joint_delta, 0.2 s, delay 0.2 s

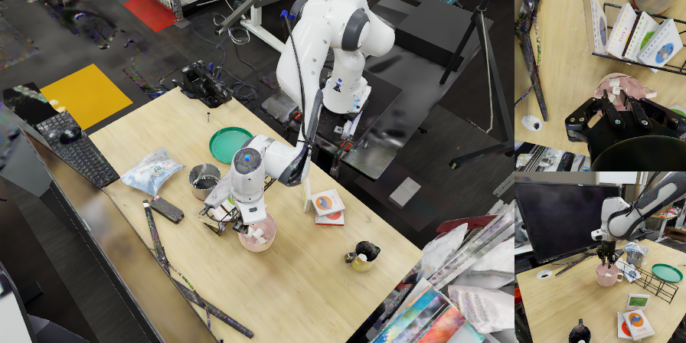R joints 5 41 4 -92 -4 135 -90, 693 101 97, 2 0 -100, -98 -17 -2, 33. Camera 1074 466 1150, -44 -37 -82, -65 76 0

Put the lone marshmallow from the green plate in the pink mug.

R493423507482509427493552
